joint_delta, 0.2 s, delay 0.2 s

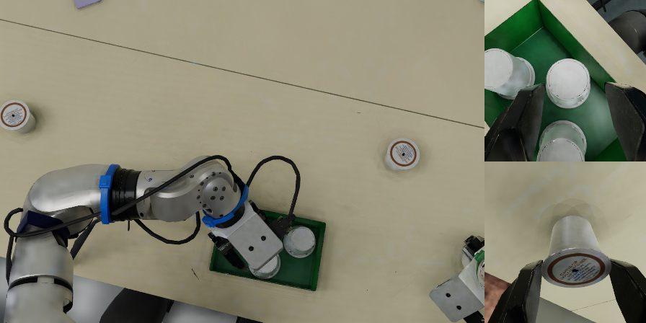R joints -58 -84 58 29 -44 -52 43, 287 -360 63, 26 -20 -94, 55 83 -2, 51. L joints -65 34 -61 -12 -20 36 -66, 190 -40 66, -34 -52 -78, -84 54 0, 44. Camera 133 -35 846, 23 7 -97, 31 -95 0

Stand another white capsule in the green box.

R499429478303599540587489 L607702610371439488519499
